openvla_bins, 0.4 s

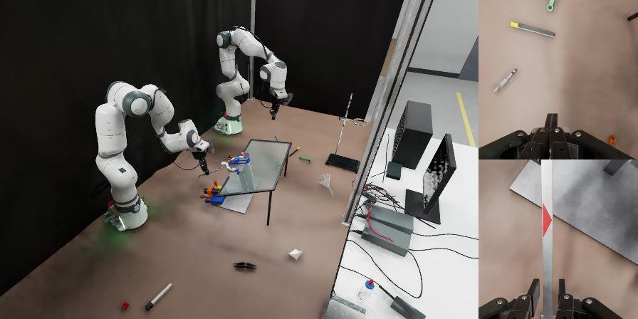R -197 74 1656, 29 81 51, 16 48 -86, 25. L 226 -273 1781, -4 78 62, -45 54 -71, 1. Camera 1122, 0 -80 -60

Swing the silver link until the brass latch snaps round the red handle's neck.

130 131 132 129 131 123 73 128 128 128 128 128 128 1
